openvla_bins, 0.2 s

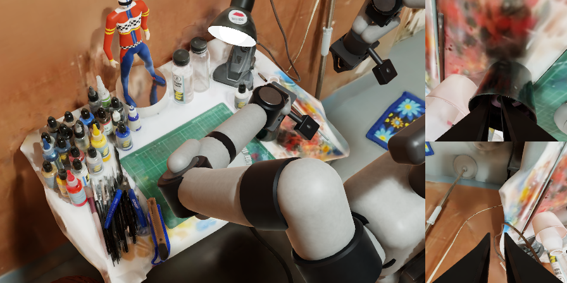R 296 -174 1329, -17 42 89, -73 56 -40, 15. L 130 -53 1344, -3 28 96, -57 79 -24, 12. Camera 1105, 0 -58 -81

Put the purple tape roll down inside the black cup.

128 128 128 128 128 128 42 128 128 128 128 128 128 31
